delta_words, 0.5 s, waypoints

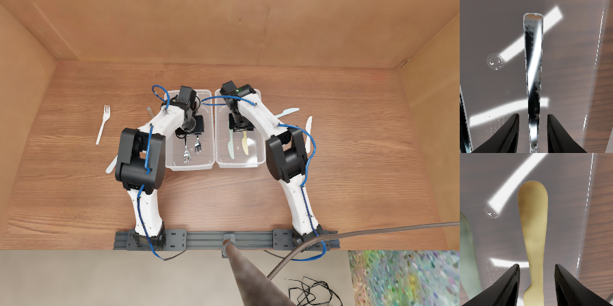R 97 870 397, 19 98 2, 98 -19 1, 31. L -98 879 387, 20 97 13, 97 -21 7, 24. Camera 899, 4 95 32, 100 -4 0

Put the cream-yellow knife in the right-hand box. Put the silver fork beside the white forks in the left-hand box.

R left 1 up 21 near 8 tipnear 1 ccw 1 tipright 1 open 1 L left 1 up 20 away 2 tipaway 1 open 1
